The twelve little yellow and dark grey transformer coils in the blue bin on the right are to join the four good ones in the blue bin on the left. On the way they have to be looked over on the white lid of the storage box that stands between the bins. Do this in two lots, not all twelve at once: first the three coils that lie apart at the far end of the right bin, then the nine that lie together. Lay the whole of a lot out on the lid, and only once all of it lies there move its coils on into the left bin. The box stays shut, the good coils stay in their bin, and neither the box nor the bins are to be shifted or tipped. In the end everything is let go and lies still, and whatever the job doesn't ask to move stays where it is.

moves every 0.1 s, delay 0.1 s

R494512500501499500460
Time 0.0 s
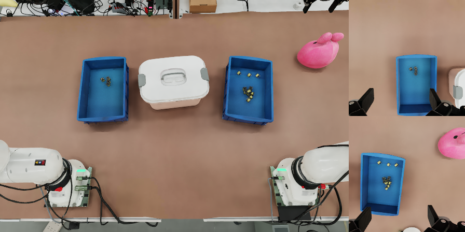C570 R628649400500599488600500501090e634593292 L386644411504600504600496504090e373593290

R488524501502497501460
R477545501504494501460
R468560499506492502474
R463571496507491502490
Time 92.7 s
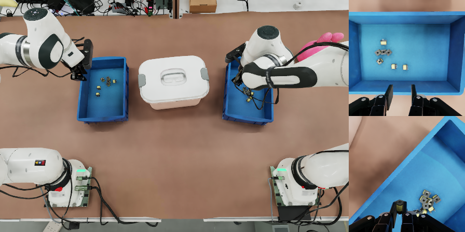C570 R575727373502600502579497561013e624593287 L395709373500600499506499400034e376590266

R415454479497474502490
R413458480497474502490
R411464481496474501490
R409469483496473501490
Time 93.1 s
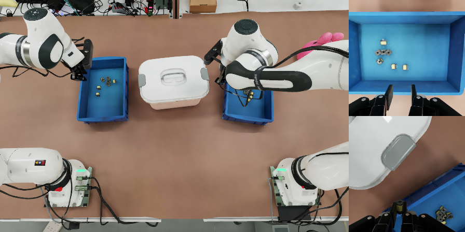C570 R550714367501600503562497578013e621593286 L395709373500600499506499400034e376590266

R409474485496473500490
R408477487497472499490
R408480487497472499490
R406482486497472499490
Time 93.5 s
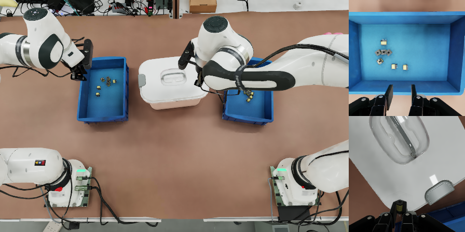C570 R524708363500600503541498591013e613597293 L395709373500600499506499400034e376590266

R405485486497472499490
R405487486497472499490
R406493486497473499490
R408498486497474499490
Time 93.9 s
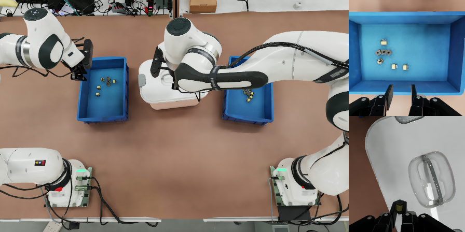C570 R498706359500600503516497599013e601607303 L395709373500600499506499400034e376590266

R420506488496477499490
R431512489496480500490
R452514493496486500490
R469514495497491500490
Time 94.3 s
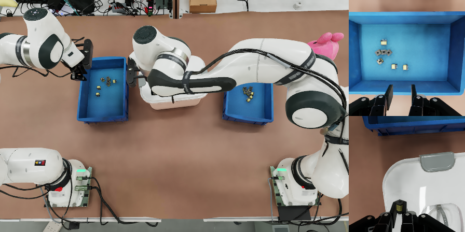C570 R476712356500600502496498600014e586621309 L395709373500600499506499400034e376590266

R484505497498494500490
R492497497498495500490
R496492496499495500490
R497495495499496500490
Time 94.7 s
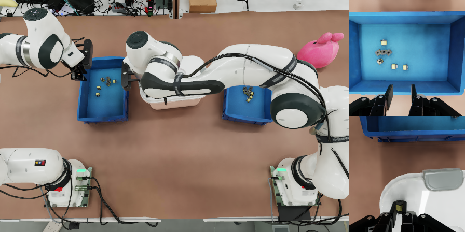C570 R470717356500600501493499600014e581629311 L395709373500600499506499400034e376590266

R497495495499496500490
R497497495499496500490
R497497495499496500490
R497497495499496500490
R497497495499496500490
R497497495499496500490
R497497494499497500490
R497498494
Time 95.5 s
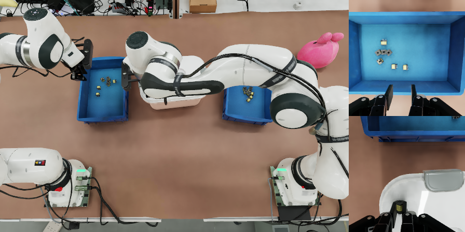C570 R470717356500600501491499600013e581629311 L395709373500600499506499400034e376590266

R498498495498498500519
R498498495498499500519
R498498495498500500519
R499497496499500500509
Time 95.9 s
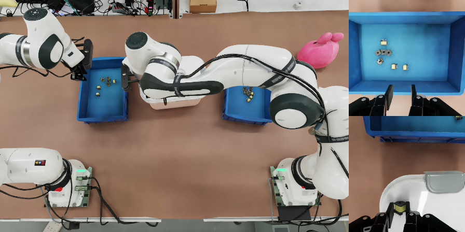C570 R470718356500600501489499599028e580630311 L395709373500600499506499400034e376590266

R500493499
R502492501
R503493501
R503496501
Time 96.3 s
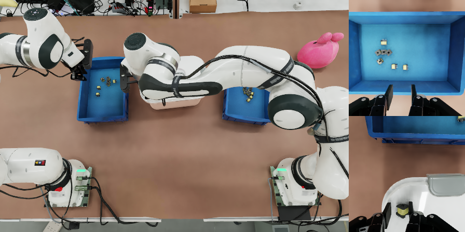C570 R469718355500600500488500599033e579630311 L395709373500600499506499400034e376590266

R503498499
R503499499
R503499499
R503499499
R503499499
R503499499
R503499498
R503499498
R502500498
R501500499
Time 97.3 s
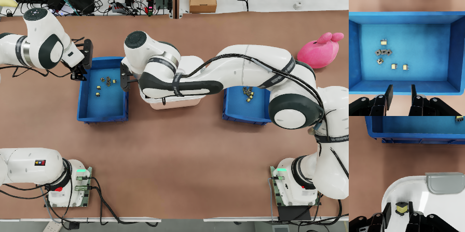C570 R469717355500600500489500599033e580630311 L394709373500600499506499400034e376590266

hold
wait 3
R505487502
R510473503500499501500
R533465507500495500500
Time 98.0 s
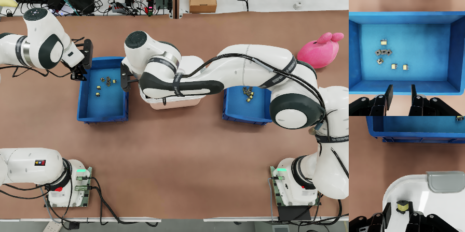C570 R470716355500600500489500599032e581628311 L394709373500600499506499400034e376590266

R556461511500490500500
R579470514500487499500
R593481516501486499500
R598495516501485500500
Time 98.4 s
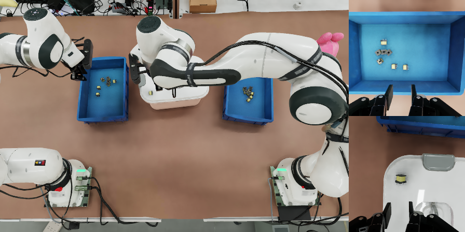C570 R483705359500600498480502598032e591618310 L394709373500600499506499400034e376590266

R598504514502485500500
R596510513502485500500
R593511513503485501500
R590512513503485501500
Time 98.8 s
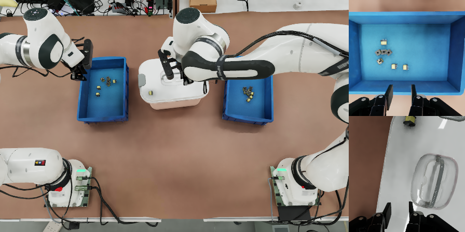C570 R512706365501600497465503594032e608604304 L394709373500600499506499400034e376590266

R588512515503485502500
R586512516503485502500
R585513518503485502500
R583514519504484502500
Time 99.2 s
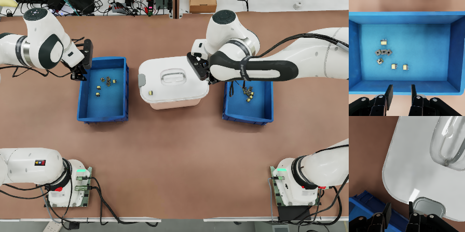C570 R540712369501600496452504587032e618596294 L394709373500600499506499400034e376590266

R582515520504484502500
R580516520504484502500
R579517521503484502500
R577519521503484502500
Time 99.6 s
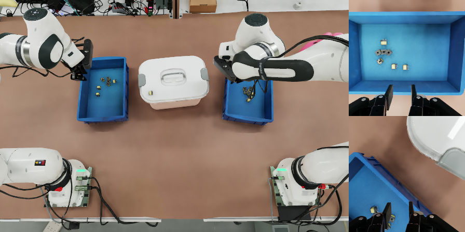C570 R567720373501600497439503579032e623593289 L394709373500600499506499400034e376590266

R575521522503484502500
R569524522503485502500
R564526522503486502500
R546526519503488501500
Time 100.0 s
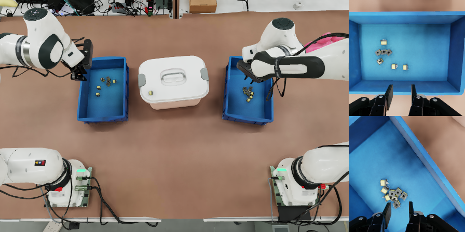C570 R593729377501600497428503569032e627593289 L394709373500600499506499400034e376590266

R531527518503490501500
R512519516503493501500
R501512516503494500500
R496504516502496500500
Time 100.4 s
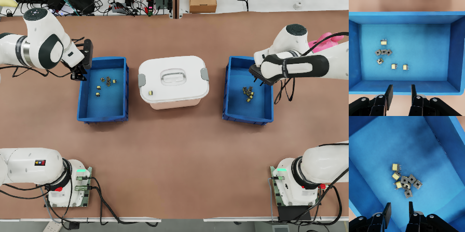C570 R604736378500600498423501564032e629594291 L394709373500600499506499400034e376590266

R496500516503496500500
R496498516503496500500
R496498516503496500500
R497499514502497499500
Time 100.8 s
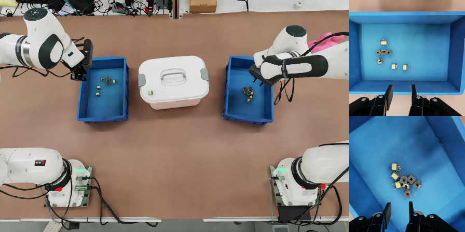C570 R604737379499600499422500563032e629594292 L394709373500600499506499400034e376590266

R497500511
R498502508
R498502504
R498502501
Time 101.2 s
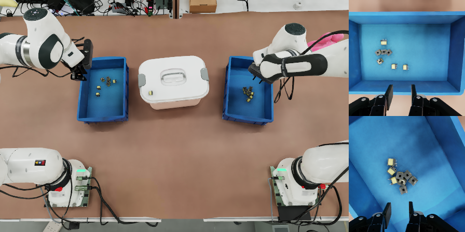C570 R604736382500600500421500561032e629594294 L394709373500600499506499400034e376590266

hold
R499499498
R500498498
R501498498
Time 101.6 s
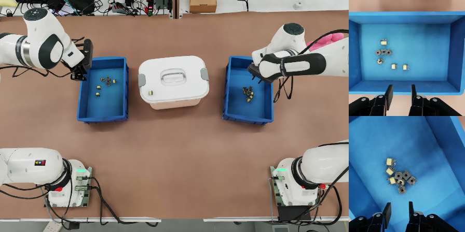C570 R603737383500600500421500561032e629595295 L394709373500600499506499400034e376590266

R501498499
R501498499
R501498499
R501498499
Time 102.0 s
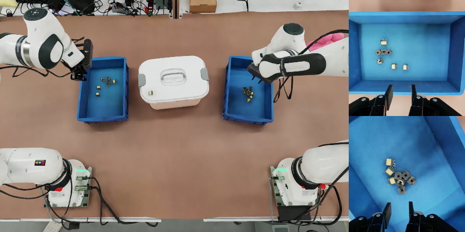C570 R603737383500600500421500561032e629595295 L394709373500600499506499400034e376590266

R501498499
R500509497
R498519495500498500500
R498532494
R497542495500497501500
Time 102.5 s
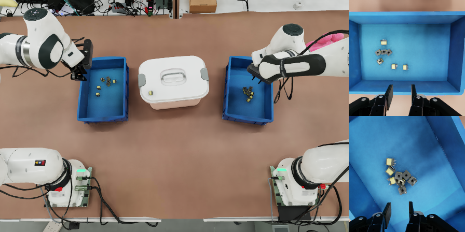C570 R603738382501600500421500561032e629595296 L394709373500600499506499400034e376590266

R497543496
R498539498
R498527500
R498517501
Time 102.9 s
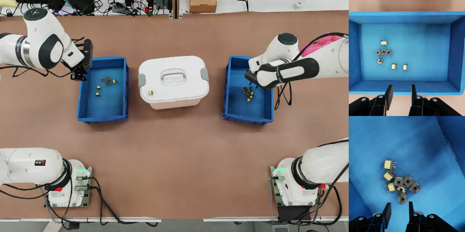C570 R603748381501600500419500559032e629598302 L394709373500600499506499400034e376590266

R498508502
R498504502
R498503503
R498503502
R498503502
R498504501
R499504501
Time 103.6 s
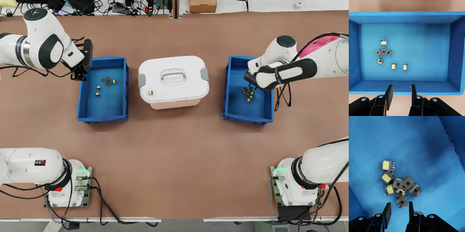C570 R603750381500600500419500559032e629599305 L394709373500600499506499400034e376590266

R499503501
R500506501
R500508501
R500510500
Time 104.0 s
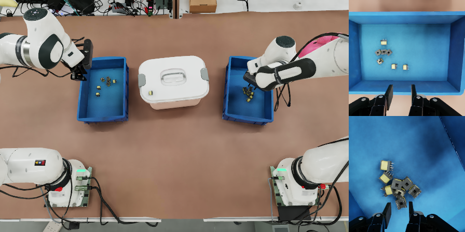C570 R602752381500600500419500559032e629599306 L394709373500600499506499400034e376590266

R500511500
R500510500
R500509500
R500505500
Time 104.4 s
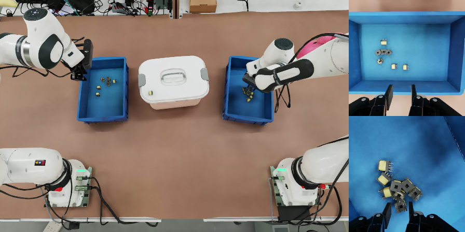C570 R603755381500600500419500559032e629601309 L394709373500600499506499400034e376590266

hold
hold
hold
R500498500500500500468
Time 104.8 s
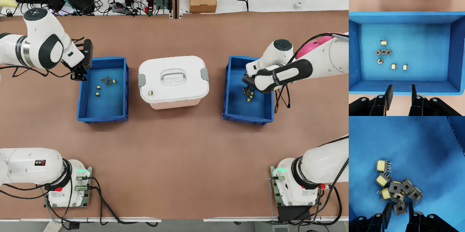C570 R602756381500600500419500559032e629602310 L394709373500600499506499400034e376590266

R500498499500500500468
R500498499500500500470
R500498499500500500486
R500498499500500500486
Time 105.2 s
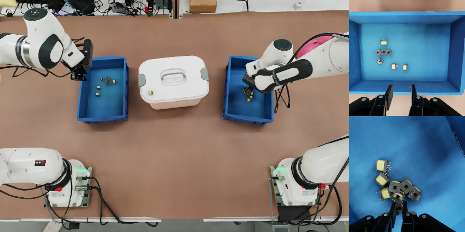C570 R602756381500600500419500559015e629602310 L394709373500600499506499400034e376590266

R500498499500500500486
R500498499
R500498499
R500498499
R500498499
R500498499
R500498499
R500498499
R500498499
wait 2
R500500498
R500500497
R500500497
R500500497
R500500497
R501500498
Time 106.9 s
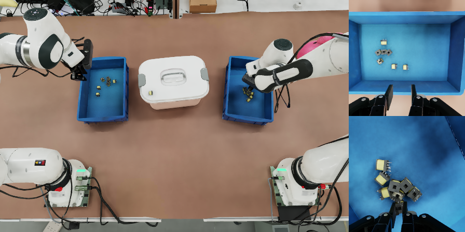C570 R602756382500600500419500559015e629601310 L394709373500600499506499400034e376590266

hold
hold
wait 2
R498488499
R497476499
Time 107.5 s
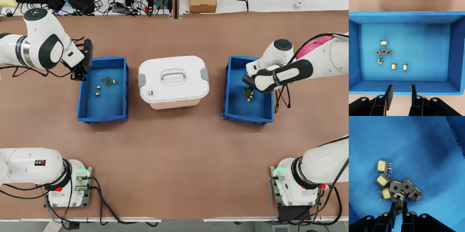C570 R602756381500600500419500559015e629601309 L394709373500600499506499400034e376590266

R485457497500503500490
R475441495500507500490
R458433492500511500490
R446430490501514500490
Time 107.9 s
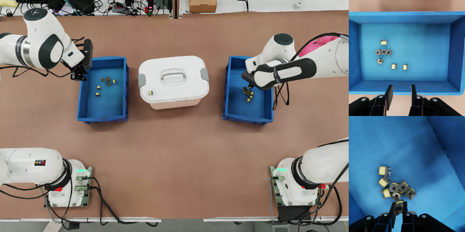C570 R598745380501600499421501562015e628597301 L394709373500600499506499400034e376590266

R433435489501515501490
R425442488501516502490
R420451488500516502490
R418457489499516502490
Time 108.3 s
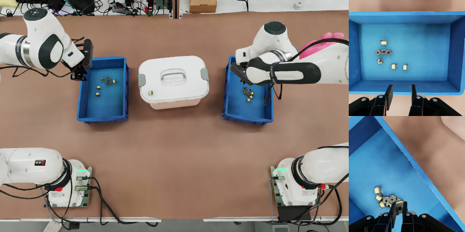C570 R577723374502600501433501574015e625593286 L394709373500600499506499400034e376590266

R415462490499516502490
R413465492498516503490
R411469492498516503490
R409474494498516503490
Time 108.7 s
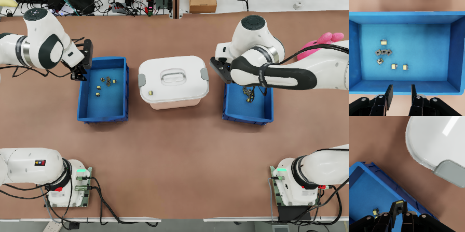C570 R557712368502600502444500583015e623592283 L394709373500600499506499400034e376590266

R406481495498516502490
R404486498498515501490
R402492499497515501490
R401496500497515501490
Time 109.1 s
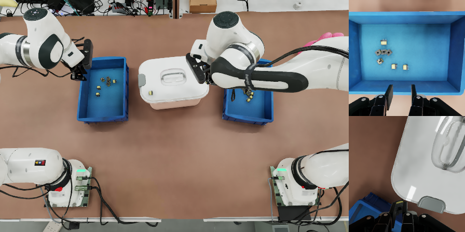C570 R532702362501600502459498591015e618594287 L394709373500600499506499400034e376590266

R400502501497516501490
R399506501497516501490
R400516501497516501490
R402524502498515501490
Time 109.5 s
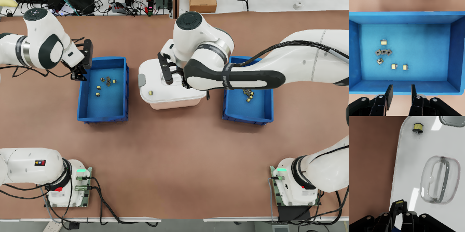C570 R506698356501600502473499596015e608601298 L394709373500600499506499400034e376590266

R417537505498513501490
R431547509498512500490
R453550513499508500490
R469548516499505499490
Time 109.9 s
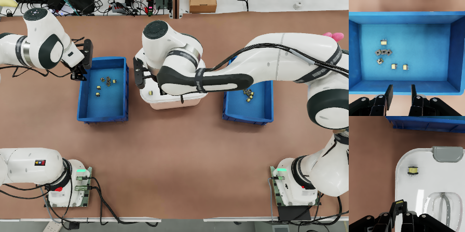C570 R484704352500600500485500599015e594613306 L394709373500600499506499400034e376590266

R482538517500503499490
R488529517
R490522516
R491520514
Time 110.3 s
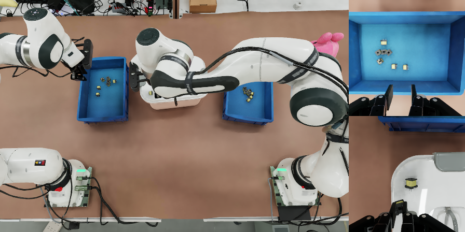C570 R480713352501600498488502599015e589619310 L394709373500600499506499400034e376590266

R491519513
R491520513
R491520513
R491520513
R491519513
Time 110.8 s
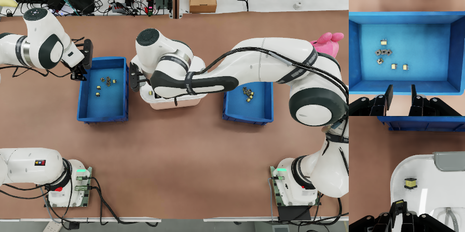C570 R480713352501600498488502599015e588620310 L394709373500600499506499400034e376590266

R490519513
R491517511
R492513508
R494507505500500501518
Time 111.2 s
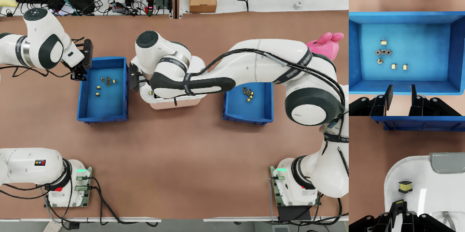C570 R479717355501600500489501599015e587622311 L394709373500600499506499400034e376590266

R497500502500500501518
R499497500500500501518
R501499499500500500508
R502499498
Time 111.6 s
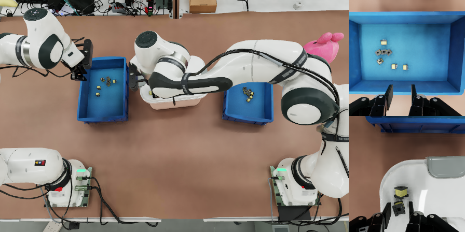C570 R477718356500600500489500599033e586624312 L394709373500600499506499400034e376590266

R502499498
R502499499
R502499499
R502499499
R502499499
R502499499
R502499499
R502499499
R502499499
R502499499
R502499499
R502499499
R502499499
R502499499
R502499499
R502498499
R502498500
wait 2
